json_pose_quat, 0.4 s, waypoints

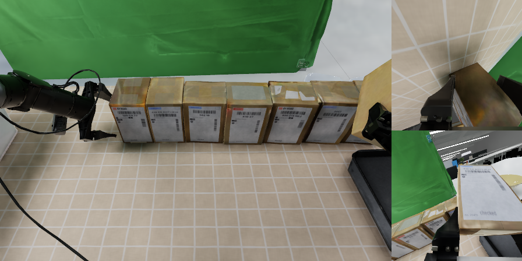R 314 -351 202, 95 -28 -16, -32 -90 -30, 82. L 473 239 60, 42 -48 -77, 88 1 47, 92. Camera 14 1 519, 67 2 -75, 0 -100 -2
{"right": {"position": [0.314, -0.351, 0.202], "rotation": [0.007, -0.729, 0.223, -0.647], "gripper": 0.082}, "left": {"position": [0.473, 0.239, 0.060], "rotation": [0.339, 0.702, 0.626, -0.003], "gripper": 0.092}}

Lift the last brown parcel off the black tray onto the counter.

{"right": {"position": [0.309, -0.207, 0.212], "rotation": [0.070, -0.733, -0.148, -0.660], "gripper": 0.062}, "left": {"position": [0.473, 0.239, 0.061], "rotation": [0.339, 0.701, 0.627, -0.003], "gripper": 0.091}}
